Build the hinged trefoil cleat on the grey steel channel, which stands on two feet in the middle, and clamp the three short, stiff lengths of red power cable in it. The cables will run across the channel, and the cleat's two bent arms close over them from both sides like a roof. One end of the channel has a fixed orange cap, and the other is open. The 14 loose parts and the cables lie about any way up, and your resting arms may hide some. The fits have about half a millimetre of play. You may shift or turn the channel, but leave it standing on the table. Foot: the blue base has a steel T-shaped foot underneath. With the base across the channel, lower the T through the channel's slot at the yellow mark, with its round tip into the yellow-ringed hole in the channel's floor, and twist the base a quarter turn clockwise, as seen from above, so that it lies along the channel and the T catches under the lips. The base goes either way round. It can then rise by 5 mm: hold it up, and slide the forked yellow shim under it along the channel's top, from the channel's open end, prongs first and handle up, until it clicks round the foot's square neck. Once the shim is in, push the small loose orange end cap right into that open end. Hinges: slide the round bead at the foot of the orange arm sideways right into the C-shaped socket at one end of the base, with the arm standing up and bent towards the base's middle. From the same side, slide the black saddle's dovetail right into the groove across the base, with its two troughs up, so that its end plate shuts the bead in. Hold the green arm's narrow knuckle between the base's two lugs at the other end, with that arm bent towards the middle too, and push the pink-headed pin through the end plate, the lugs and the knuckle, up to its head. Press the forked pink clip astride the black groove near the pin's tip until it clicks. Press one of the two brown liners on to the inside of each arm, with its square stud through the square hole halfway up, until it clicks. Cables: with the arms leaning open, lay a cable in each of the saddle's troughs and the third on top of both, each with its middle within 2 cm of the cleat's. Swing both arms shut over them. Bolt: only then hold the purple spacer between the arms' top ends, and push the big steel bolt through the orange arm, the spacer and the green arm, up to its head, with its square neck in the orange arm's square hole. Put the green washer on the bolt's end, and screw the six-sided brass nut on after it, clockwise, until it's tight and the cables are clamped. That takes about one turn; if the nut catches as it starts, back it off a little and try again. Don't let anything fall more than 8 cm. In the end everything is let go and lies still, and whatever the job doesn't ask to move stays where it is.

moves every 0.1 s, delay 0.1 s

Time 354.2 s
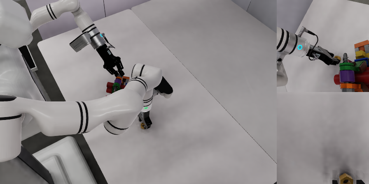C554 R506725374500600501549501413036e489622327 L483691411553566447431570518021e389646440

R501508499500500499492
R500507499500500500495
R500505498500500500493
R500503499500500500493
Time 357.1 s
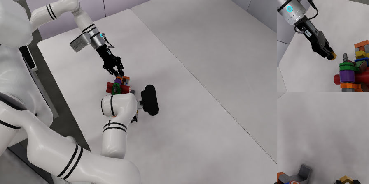C554 R497706379514587548513547412023e484629287 L483691411553566447431570518021e389646440

R489490501516511504490
R490490502516511505490
R490490501516510505490
R489490502517510505490
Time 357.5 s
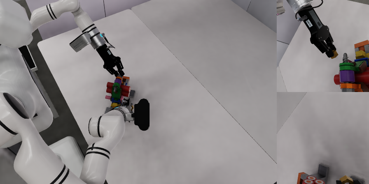C554 R492701381518572567497569427023e468636273 L483691411553566447431570518021e389646440

R489490501517509506490
R488490501517508507490
R490490500516508507490
R490490500516508507490
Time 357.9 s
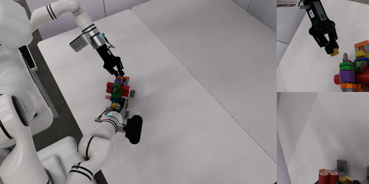C554 R487696383521555581483584448023e456637266 L483691411553566447431570518021e389646440

R490490500517507507490
R490490500517506507490
R492491499516505507490
R492490500517505507490
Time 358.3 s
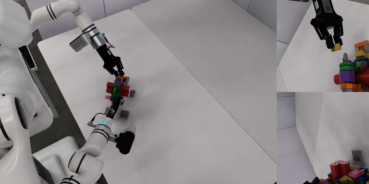C554 R482692384524535590469591473023e452637264 L483691411553566447431570518021e389646440

R493490502517504507490
R492490505518503507490
R492492507517501507490
R492494508516500506490
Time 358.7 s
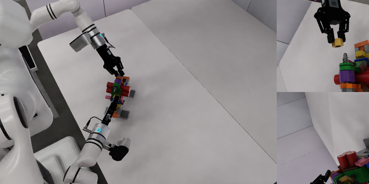C554 R479689384526517595459591494023e453638266 L483691411553566447431570518021e389646440

R495495507511500503490e495513515
R496498508506500502490e493511512
R497501506505501502490
R497504506506500503490
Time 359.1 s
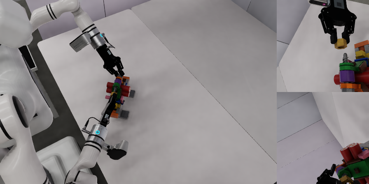C554 R477689386526505596454588508023e452644273 L483691411553566447431570518021e389646440

R497503507506499502490
R498501507505500501490
R498499505503500501490
R498498503
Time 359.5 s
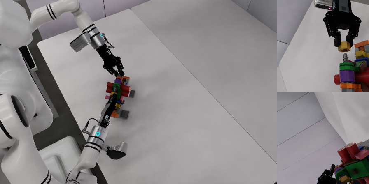C554 R477691388527500596452587513023e452647277 L483691411553566447431570518021e389646439

R499498502
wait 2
R500498502
R500498504
R500499503494499478490
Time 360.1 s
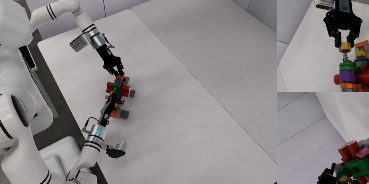C554 R476690389526499597452586514023e451647278 L483691411553566447431570518021e389646439

R501499501488500457490
R500500499487501453490
R499502499487501453490
R499501500488501453490e478504501
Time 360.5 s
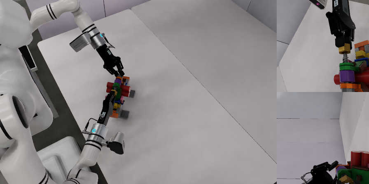C554 R476689390525499597521598495023e447648278 L483691411553566447431570518021e389646439

R499501500488501453490e477504502
R497503499487501453490
R499502499487501453490
R500501499487501453490
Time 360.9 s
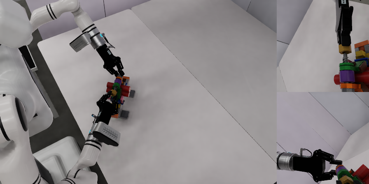C554 R476689390525499597581554479023e440649279 L483691411553566447431570518021e389646439

R499501500488501453490
R499501500488501453490
R499501500488501453490
R500500500488501452490
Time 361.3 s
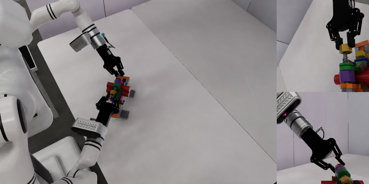C554 R476690390526499597595480475023e435650281 L483691411553566447431570518021e389646439

R500500500487501453490
R500500499487501453490
R500501499488501452490
R499501500488501452490
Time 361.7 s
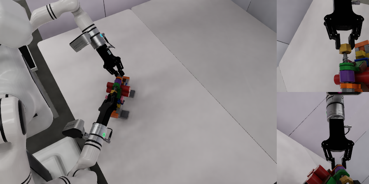C554 R476690389526499597553417485023e430651283 L483691411553566447431570518021e389646439

R499500501488501453490
R500500500488501453490
R500500500488501453490
R500500500487501453490
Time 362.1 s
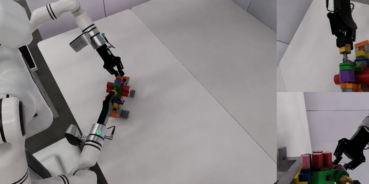C554 R476690390526499597490400501023e427652287 L483691411553566447431570518021e389646439

R500500500488501453490
R501499499488501453490
R500500500488500453490e497500502
R500499500488500453490e498500501
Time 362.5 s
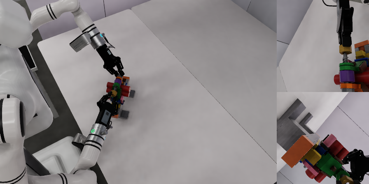C554 R476690390525499597420443520023e424652290 L483691411553566447431570518021e389646439

R501499499488501453490
R501499499488501452490
R500500500488501453490
R500499501488501453490
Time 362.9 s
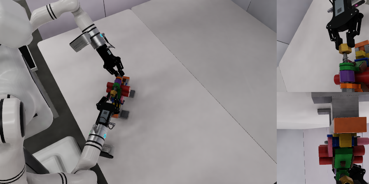C554 R476690390525499597405518525023e423653292 L483691411553566447431570518021e389646439

R500499500488501453490e498499500
R500499500488501453490e499499498
R502501498487501453490
R502500500493501474490
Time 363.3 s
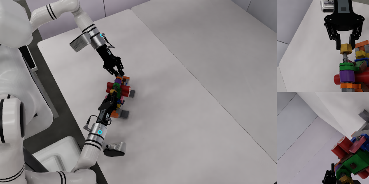C554 R476690390525500597444582515023e422653293 L483691411553566447431570518021e389646439

R501499504499500496490
R501500504e506500493
R502500505e508500491
R503500502502500507490
